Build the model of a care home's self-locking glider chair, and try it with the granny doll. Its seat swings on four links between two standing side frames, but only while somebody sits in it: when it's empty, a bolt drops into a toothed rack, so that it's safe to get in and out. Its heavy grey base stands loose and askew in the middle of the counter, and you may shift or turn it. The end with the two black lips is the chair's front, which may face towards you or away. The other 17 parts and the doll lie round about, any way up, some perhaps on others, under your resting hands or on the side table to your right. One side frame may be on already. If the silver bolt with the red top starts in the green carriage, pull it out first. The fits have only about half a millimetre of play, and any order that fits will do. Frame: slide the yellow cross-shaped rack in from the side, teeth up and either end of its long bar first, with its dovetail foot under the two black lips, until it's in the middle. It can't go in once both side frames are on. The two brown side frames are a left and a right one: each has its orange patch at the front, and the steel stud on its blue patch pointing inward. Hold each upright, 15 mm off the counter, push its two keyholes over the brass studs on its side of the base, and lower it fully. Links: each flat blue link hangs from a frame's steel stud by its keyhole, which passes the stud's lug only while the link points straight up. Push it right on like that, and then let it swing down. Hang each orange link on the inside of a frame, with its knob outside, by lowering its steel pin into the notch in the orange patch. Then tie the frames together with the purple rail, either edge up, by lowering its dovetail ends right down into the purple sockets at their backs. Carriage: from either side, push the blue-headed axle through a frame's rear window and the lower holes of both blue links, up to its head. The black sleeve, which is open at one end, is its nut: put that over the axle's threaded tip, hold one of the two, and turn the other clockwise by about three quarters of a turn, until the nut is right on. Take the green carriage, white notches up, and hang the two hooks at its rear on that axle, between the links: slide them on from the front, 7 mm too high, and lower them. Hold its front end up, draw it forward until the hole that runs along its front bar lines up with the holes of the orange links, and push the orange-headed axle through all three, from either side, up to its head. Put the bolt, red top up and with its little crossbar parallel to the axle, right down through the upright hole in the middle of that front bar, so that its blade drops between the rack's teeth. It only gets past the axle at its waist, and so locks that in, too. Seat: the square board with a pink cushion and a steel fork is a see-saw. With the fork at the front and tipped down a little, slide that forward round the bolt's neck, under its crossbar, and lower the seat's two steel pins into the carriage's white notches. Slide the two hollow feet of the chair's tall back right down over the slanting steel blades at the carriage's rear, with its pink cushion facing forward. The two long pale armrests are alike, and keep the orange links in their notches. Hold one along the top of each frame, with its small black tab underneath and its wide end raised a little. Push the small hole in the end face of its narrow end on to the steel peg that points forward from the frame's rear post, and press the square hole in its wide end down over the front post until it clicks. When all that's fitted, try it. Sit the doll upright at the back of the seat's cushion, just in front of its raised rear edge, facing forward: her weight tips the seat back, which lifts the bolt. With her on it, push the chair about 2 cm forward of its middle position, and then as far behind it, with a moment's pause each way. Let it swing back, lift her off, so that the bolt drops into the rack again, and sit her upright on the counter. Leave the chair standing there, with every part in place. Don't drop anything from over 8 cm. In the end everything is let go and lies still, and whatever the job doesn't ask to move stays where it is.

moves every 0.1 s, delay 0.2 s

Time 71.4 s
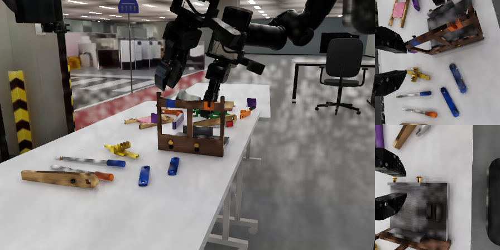C516 R518561493475596508469500405031e599494535 L487532452465589527448506415034e522454355

L490523491505500506500
L486527493507502508500
L487533488506502508500
Re498496504 L491535489504502507500
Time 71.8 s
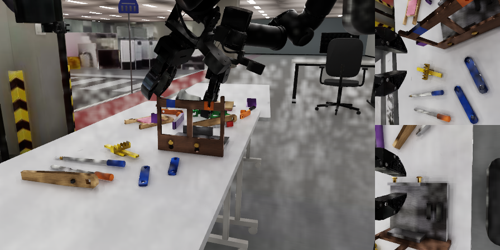C516 R518561493475596508469500405031e599494536 L479539451453580538446508416034e527459349

Re497496504 L495538489501503505500
L496538490500503505500
R500499498 L497527493500502503500e507516502
L501524494498501501500
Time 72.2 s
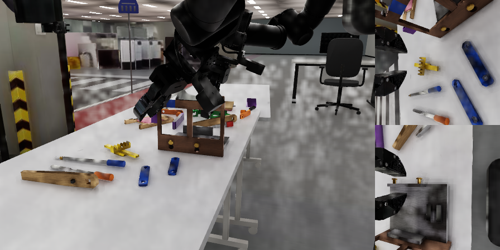C516 R518562494475596509469501405031e599493536 L474552447446572544441506419034e531464347

L499520497498501502500
L500519498
L500517496498501500500
L500513497498502501500
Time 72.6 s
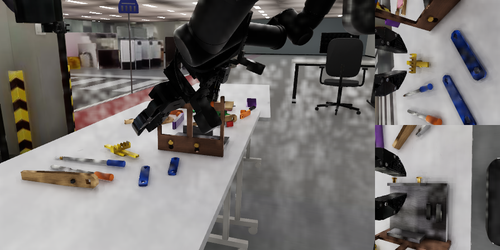C516 R518562493475596509469501405031e599493536 L474560446445570545439503421034e533469348

L500511498
L501511497
L501510498
L501509498499501500500
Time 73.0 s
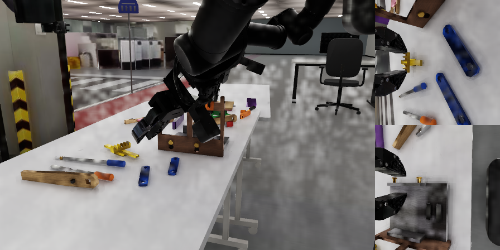C516 R518561493475596509469500405031e599493537 L473565445445570545438501422034e533471350

L501510498
L500507498
L501504498
L501502499
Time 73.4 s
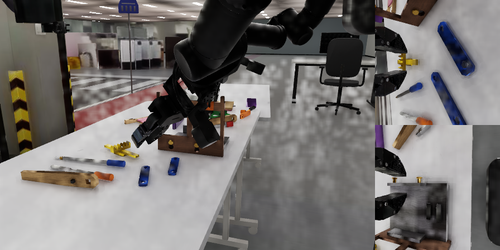C516 R518561493475596509469500405031e599493537 L473568445445571545437500422034e533472351

L501502499
L501502499
L501502499
hold
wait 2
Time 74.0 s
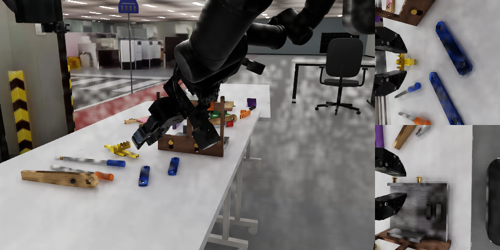C516 R518561493475596509469500405031e599493537 L473569445445571544437500422034e533473352

hold
L492510507
L484520514
L484519512
L486514506
L488511505
L490510506
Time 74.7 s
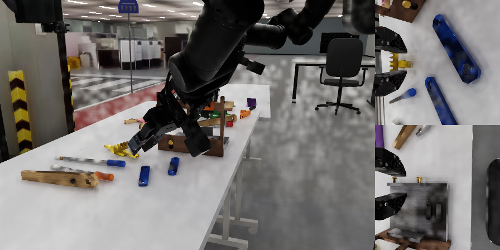C516 R518561493475596509469500405031e599493537 L469575449446571545437500423034e532476359

L494505503500500501466
L497501500500500501466
L499500499500500500477
L499500499500500500488
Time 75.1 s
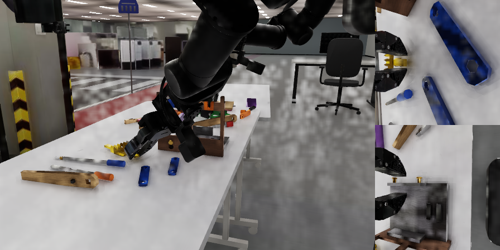C516 R518561493475596509469500405031e599493537 L466578451445571545437500423019e531478363

L499500499500500500488
L499500499500500500488
L500493500
L500486500
L499472501
L498462502
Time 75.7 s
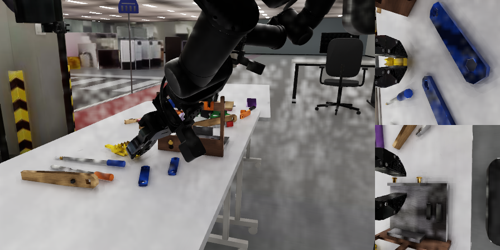C516 R518561493475596509469500405031e599493537 L466577451445571545436500423014e531478362

L498473504
L499489504
L501499501
hold
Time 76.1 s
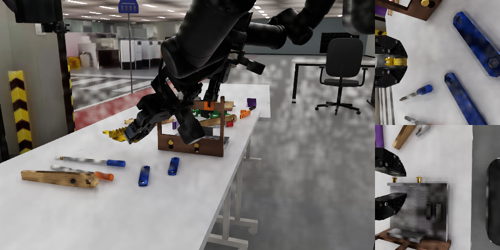C516 R518561493475596509469500405031e599493537 L466567451445570545437500423014e530473357

hold
L503484504499503500490
L506470508498507501490
L504461511499509502490
L505462510498509502490
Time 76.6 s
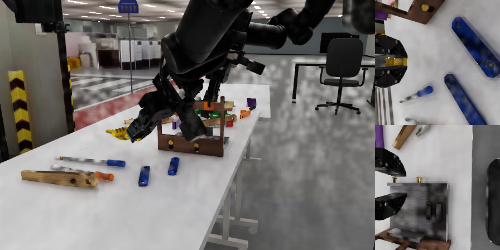C516 R518561493475596509469500405031e599493537 L467564452447572545434499425014e529471356

L505463509498508502490
L505462510499508502490
L505462510498509502490
L505461510498509502490
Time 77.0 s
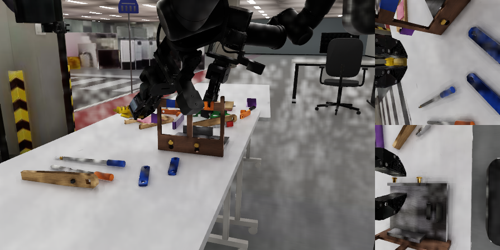C516 R518561493475596509469500405031e599493537 L470550455451572549425495434014e526463353

L505461510499508502490
L505462509499508502490e497486497
L506462510498509502490
L505461511498509502490
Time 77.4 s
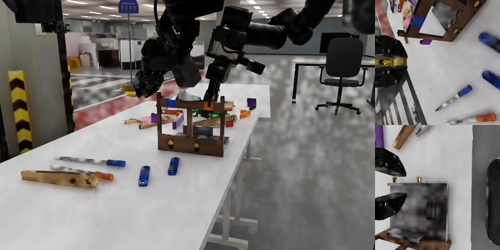C516 R518561493475596509469500405031e599493537 L473536458457573553418492444014e524455351

L507462513498512503490
L509464515497515503490
L506476511498510503490
R499485500499500500505 L504485510498508503490
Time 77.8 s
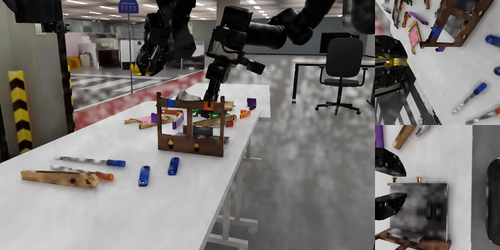C516 R518561493475596509469500405031e599493537 L477522462464575556410488458014e522448352

R497470500499500501505 L508492510497510502490
R493463502 L508490512497511502490
R495476502e495490510 L505494507498507501490
R495475502500500502500e495489511 L505497507498507501490e498500505
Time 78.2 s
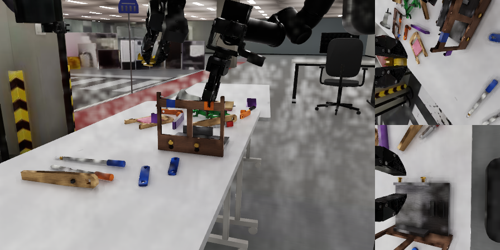C516 R518554493475597507469499405035e598491538 L480516467470576558405484472014e520444354

R497469501500499502500 L507499508497509502490
R495463500 L508497512498510502490
R495475502 L505497507499507501490
R495475502499500503500e494485512 L504498506498507501490
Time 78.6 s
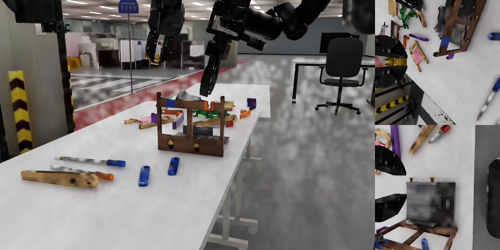C516 R517542493474596507470498405036e595488542 L483515470476577559403481485014e519443357

R497469502e492481515 L506499509497509502490
R494463503 L508499511497510502490
R496476500 L505500506498507501490
R496475501499500502500e493482512 L504501507498507502490
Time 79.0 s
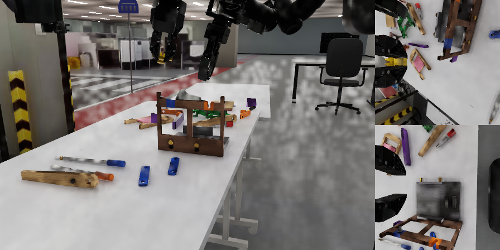C516 R516531493472596505470497405036e593482546 L486514473482579559402479498014e518441360

R496468500499500502500e491476515 L506502509497509502490
R494462503501500503500 L508501511497511502490
R497477501 L503500507499507501490
R487484503497499506500 L505511507498508501490
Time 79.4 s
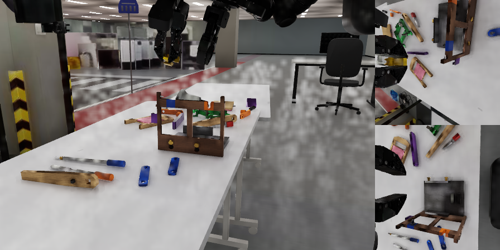C516 R514519494470595504470495405036e589475549 L489515477488581558403477512014e516439364

R479485504495499509500e503481514 L507519509497510502490
R478485506497500509500e503479515 L509520509497510501490
R488491505499500505500 L504512505498506501490
R491498502498499505500 L501505501
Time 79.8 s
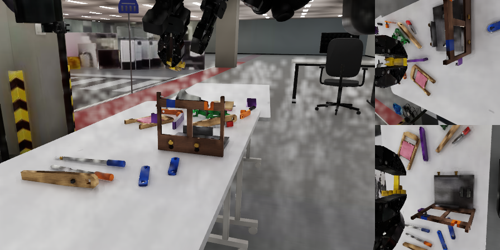C516 R508511494462592499472488405036e589470553 L492520480494582556406476526014e515439368

R488500503498499506500
R489500503498499505500
R491500502498500504500
R492501504499500503500
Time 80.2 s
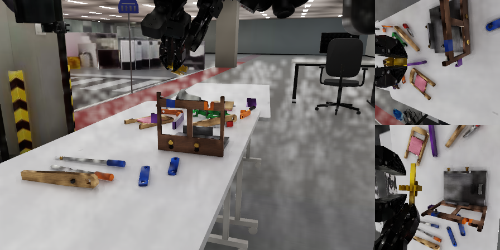C516 R504509494454589496475482405036e590468555 L493522481495583555407476529014e515439370

R493501503499500503500
R492501503499500503500
R493501502498500503500
R495501503
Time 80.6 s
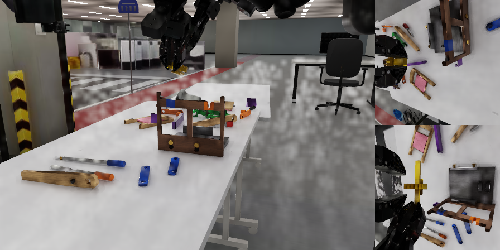C516 R500509495450586494476479405036e591468555 L493522481495583556407476529014e515439370

R498501503
R499501502
hold
hold
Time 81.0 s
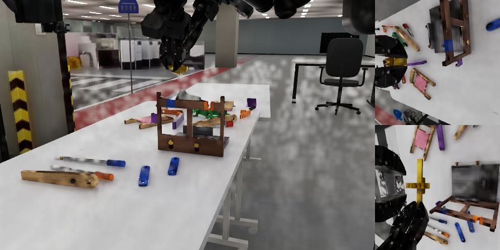C516 R499510495448585492477477406036e592468555 L493522481495583556407476529014e515439370

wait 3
R495508498
R491515497
R492518496
R496512497
R497509498
R496509498
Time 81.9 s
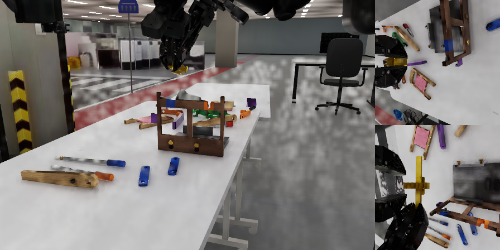C516 R495514495447585493476477406036e590470554 L493522481495583556407476529014e515439370

R497509498
R498507498
R498506498
R498507498
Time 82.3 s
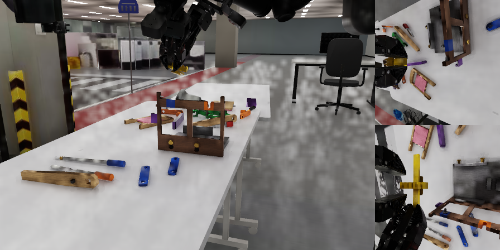C516 R493517495447585493476477406036e590471553 L493522481495583556407476529014e515439370

R498508498
R498507499
R499504499499500500465
R500502499499500500465
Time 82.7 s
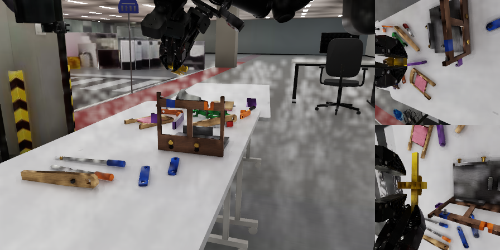C516 R492519494447585493476477406036e589472552 L493522481495583556407476529014e515439370

R501501500500500500475
R501500500500500500488
R500500500500501500488
R500500500500501500488
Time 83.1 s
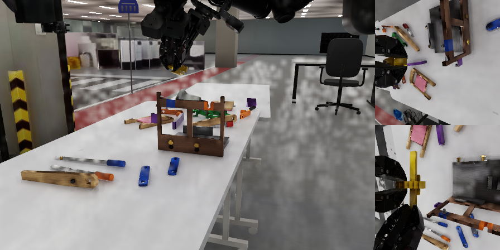C516 R492520494447585492477476406014e589472552 L493522481495583556407476529014e515439370

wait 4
L499500500500499500516
L499500500500499500516
L500500500500500500514
L501500500500500500506
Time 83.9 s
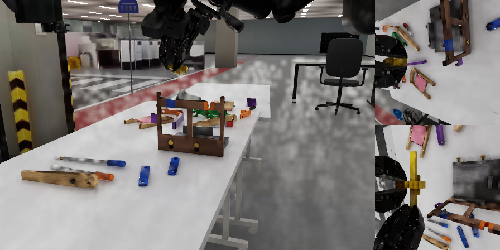C516 R492520494447585492476476406014e589472552 L492522481495583556407475529019e515439370

L500501500
hold
hold
hold
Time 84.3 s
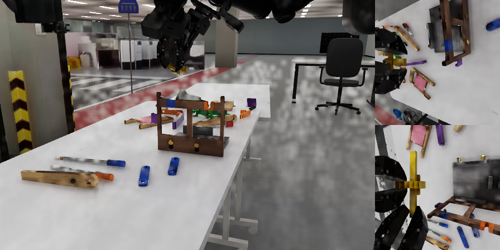C516 R492520494447585492476476406014e589472552 L492522481495583555407475529029e515439370

L501492495
L501484490
L501474484
L502470480
L501479487
R510512498502500497490 L508494488503496501500
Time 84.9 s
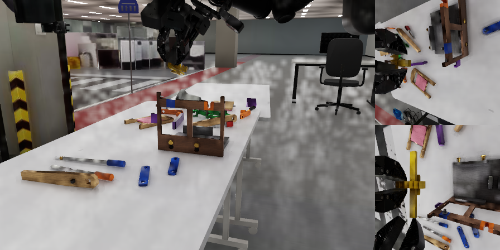C516 R492520494447585492476476406014e589472552 L493515476495583555407476528029e516436365

R519524497503500495490 L516503483506492501500
R523528494503500494490 L519507480505492500500
R523528495503501494490 L513504490503497499500
R523528494503501494490 L506500498
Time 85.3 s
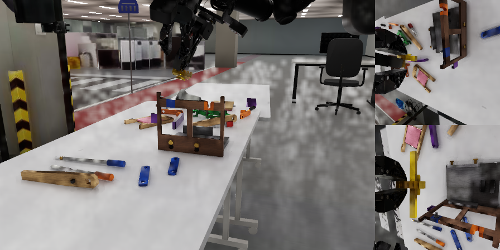C516 R497526493451587495475480405014e590474551 L496513470489580559406473519029e519436356

R523527494503500494490
R523527494502500494490
R523528495503501494490
R523527495503501494490
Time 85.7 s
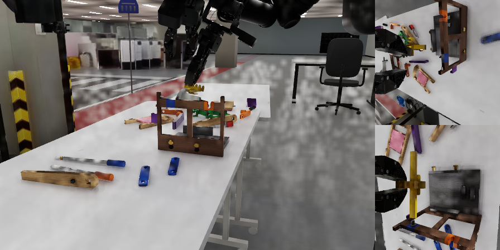C516 R506537492459591499473487405014e592478549 L498513468489579560405473517029e521437353

R523527494503501494490
R523528495503501494490e507515490
R523528494503501494490e507515490
R520527496502501494490
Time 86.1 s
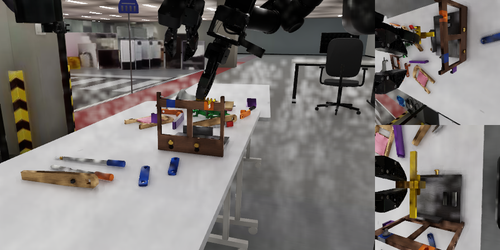C516 R515548490466594504470493405014e594482547 L498513468489579560405473517029e521437353

R516525497502501495490
R513522499502501496490
R511517498501500497490
R505515500
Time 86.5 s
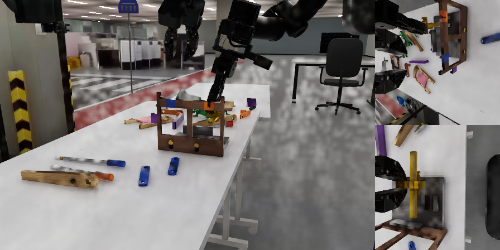C516 R522558488473596507469499405014e596486544 L498513468489579560405473518029e521437353

R502514500
R501512501
R501509500
R501508501
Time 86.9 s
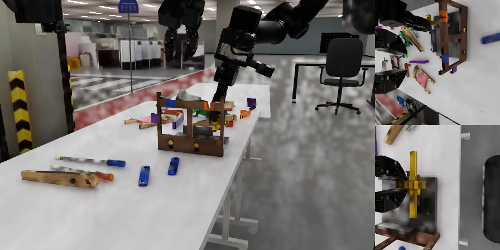C516 R524563488475596508470500405014e597487542 L498513468489579560405473518029e521437353

R501508500
R501509501
R500508500
R500505501
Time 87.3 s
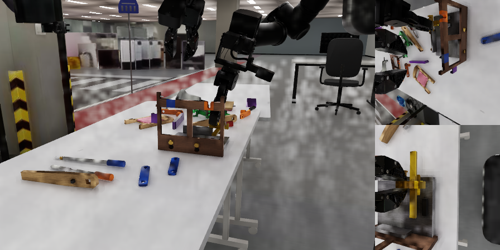C516 R524566488475596508470500405014e597488542 L498513468489579560405473518029e521437353

hold
hold
hold
R501504500
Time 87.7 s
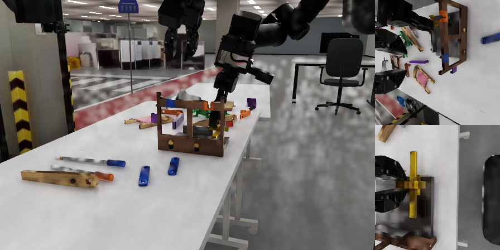C516 R524568488475597508470500405014e597489541 L498513468489579560405473518029e521437353

R501506499
R501508498
R500505499
R500503498
R500502497
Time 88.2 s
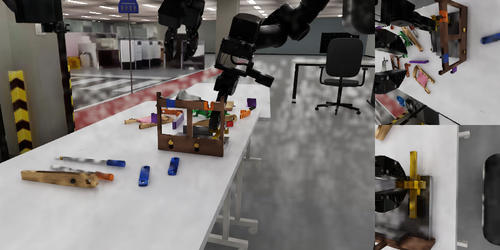C516 R524570487475597508469500405014e597489541 L498513468489579560405473518029e521437353

R500502497
R499501498
R498501496
R500500500
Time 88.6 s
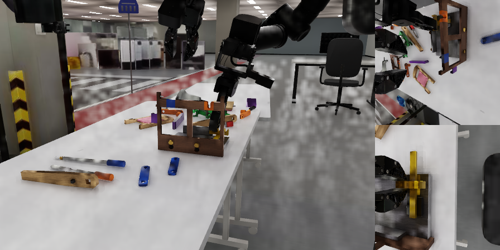C516 R524571486475597508469500405014e597490540 L498513468489579560405473518029e521437353

R500500500
hold
hold
hold
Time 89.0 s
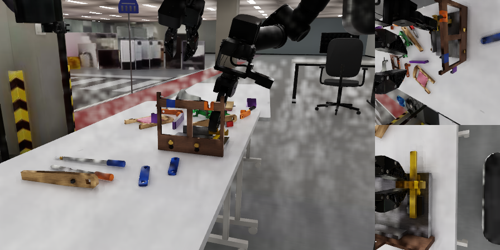C516 R523571486475596508469500405014e596490539 L498513468489579560405473518029e521437353

hold
R501500501
R500500498
R499500495
R498500492
R498500492
R498500492
R498500493
R498500492
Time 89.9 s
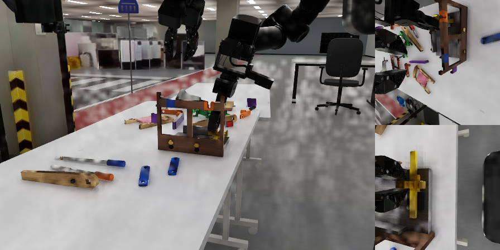C516 R523571483475597508469500405014e595491538 L498513468489579560405473518029e521437353

R498500492
R498500492
R498500493
R498500492
